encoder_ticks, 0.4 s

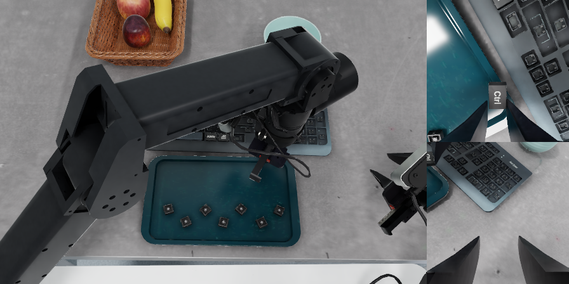R joints -11 29 18 -34 -27 -45, 208 -265 104, 69 33 -64, 61 -75 26, 35. L joints -59 139 125 -74 -5 -117, 261 -99 50, 7 2 -100, 85 -52 5, 14. Camera -33 5 623, 48 0 -87, -1 -100 0
1927,2373,2251,1664,1736,1535,35,1375,3629,3472,1208,1995,720,14

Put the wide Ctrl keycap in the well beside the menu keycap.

2046,2476,2343,1568,1815,1410,23,1402,3593,3432,1228,1966,666,8
